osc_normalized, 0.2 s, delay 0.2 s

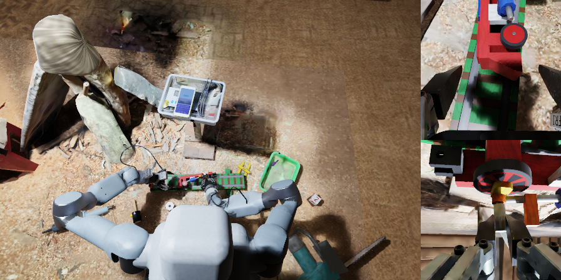R 410 15 148, 76 27 -59, -34 94 -2, 12. L 371 199 141, 13 -69 -72, -98 -21 3, 78. Camera 25 -30 1568, 40 1 -92, 3 -100 0

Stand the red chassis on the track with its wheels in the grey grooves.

[0.000, 0.000, 0.000, 0.000, 0.000, 0.000, 1.00, 0.009, -0.027, -0.047, 0.000, 0.000, 0.000, -0.56]
